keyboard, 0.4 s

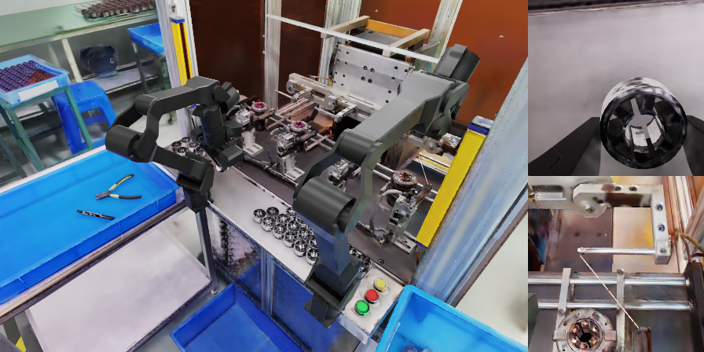R 378 390 600, 52 65 55, 72 0 -69, 86. L -127 595 760, 7 100 7, 66 1 -75, 31. Camera 785, 0 65 76, 100 0 0

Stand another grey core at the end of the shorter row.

L> a82 f2 w67 q35 x31
